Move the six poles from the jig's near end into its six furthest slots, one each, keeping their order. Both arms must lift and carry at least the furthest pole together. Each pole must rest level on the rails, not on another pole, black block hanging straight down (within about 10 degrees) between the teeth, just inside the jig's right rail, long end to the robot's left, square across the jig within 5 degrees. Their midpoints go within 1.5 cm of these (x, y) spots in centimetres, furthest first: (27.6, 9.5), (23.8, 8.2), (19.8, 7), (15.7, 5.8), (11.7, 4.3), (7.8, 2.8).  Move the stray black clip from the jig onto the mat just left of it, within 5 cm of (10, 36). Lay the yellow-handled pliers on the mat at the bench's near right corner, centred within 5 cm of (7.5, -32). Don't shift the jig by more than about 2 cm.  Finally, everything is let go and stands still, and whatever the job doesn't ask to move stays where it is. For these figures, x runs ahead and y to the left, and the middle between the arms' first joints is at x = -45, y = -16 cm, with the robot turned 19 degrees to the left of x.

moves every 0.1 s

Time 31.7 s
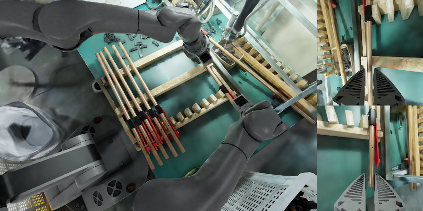C573 R591698290531594517582465546026e500599222 L550697365535592518419540457026e444586327

R499482494 L483480492499499499500e475464562
R494473492 L469474485e469461562
R490463482 L457478471495500501500e465467555
R486460474 L448488462492501503500
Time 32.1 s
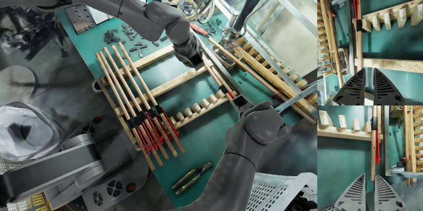C573 R586689286530594517582465546026e503589212 L538691355535593513418537456026e434574348

R484465464 L445494460490501504500
R483472459 L447496458489500505500
R482477456e492484442 L447497457488501505500
R482477456e488490444 L447497457488501505500e468504527
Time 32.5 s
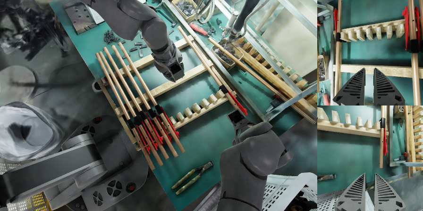C573 R577680271530594517582465546026e503579192 L518689336530595497415525453026e422570360

R484481458 L446499458488501505500e469509525
R486483461 L442506457489501506500
R491485471 L451507463492500505500
R495487478 L461506471494500503500
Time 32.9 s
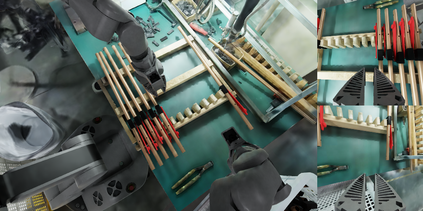C573 R570675258530594517582465545026e498577177 L499690320524596484413514452026e412573368

R498491484 L473506481496500503500
R499493488 L481506488498500502500
R501495493 L491503495
R503497495 L494502498
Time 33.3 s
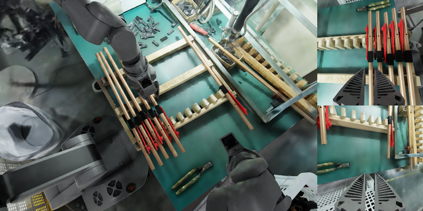C573 R569673255530594518582465545026e496576173 L494691316523595481413512453026e409575369

R504498497 L497501500
R503498497 L497501500
R503498497 L497501500
R504498497 L497501500
R502499498 L498501500
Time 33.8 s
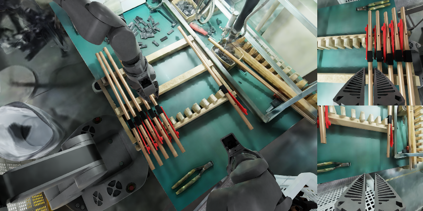C573 R570673254531594517582465545026e496576173 L493691316523596481413512452026e409575369

R502500499
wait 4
L501507498501500499500
L503514495502499497500
L503516493
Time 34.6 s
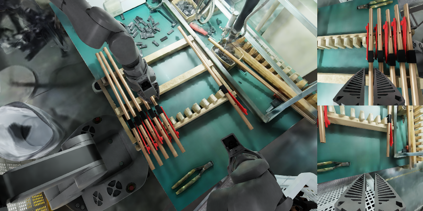C573 R570673254531593517582464545026e496576173 L494695315525595483414514452026e410577369

L501515494
L502510497
L504507498
L507504500503503493500
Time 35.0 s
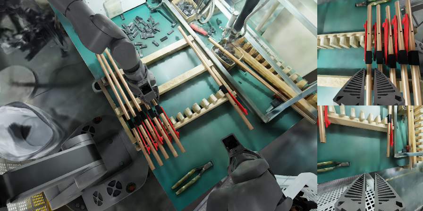C573 R570673254531594517582465545026e496576173 L494698315526595484414516452026e411580369

L508503501506504488500
L505503500507504487500
L504504501507504488500
L501503501504502493495
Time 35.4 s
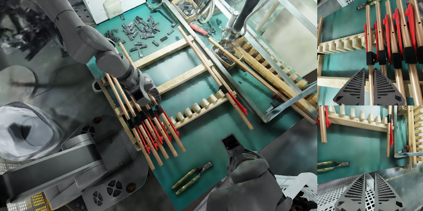C573 R570673254531593517582464545026e496576173 L497700315540591490415533458026e408584370

L500501500501501497495
L501499501501500499491
L502499500500500499491
L502499499500500499491
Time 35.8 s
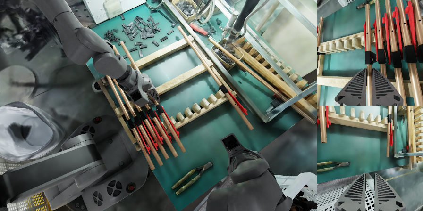C573 R570673254531593517582464545026e496576173 L496700315542590491416535459016e407584371

L502499499500501500493
L502499499500501500495
L501499499500500500495
L501491499500500500506
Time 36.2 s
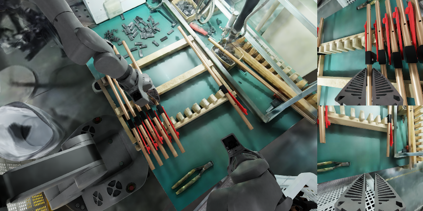C573 R570673254531593517582464545026e496576173 L497699315542590491416535459015e407584371

L500484499
L506471503
L511463506
L531471512
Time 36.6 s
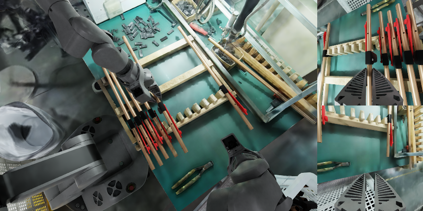C573 R570673254531593517582464545026e496576173 L500689315541591490415534459015e408579370

L547485516501499499500
L561493518502499497500
L565497517502499497500
L566498517501498498500
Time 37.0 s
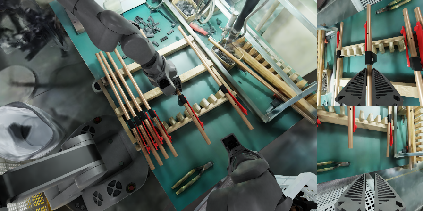C573 R570673254531593517582464545026e496576173 L523687323544590493417537457015e419576363

L566498516501498498500
L565499516502499498500e535510469
L563500515502499498500e535512464
L549504509
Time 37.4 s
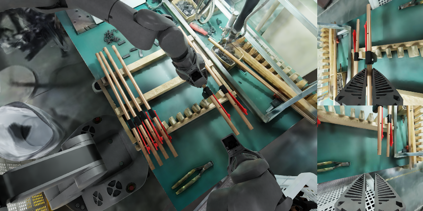C573 R570673254531593517582464545026e496576173 L545686330546589496419540456015e431579353

L540502507
L528500505
L518500503501500499500
L508501500
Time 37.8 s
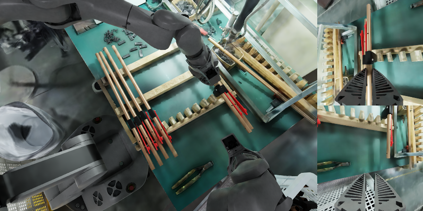C573 R570673254531593517582464545026e496576173 L558687332547588496420541456015e439580341

L502501500
hold
L501499502
L501499502
L501500502
hold
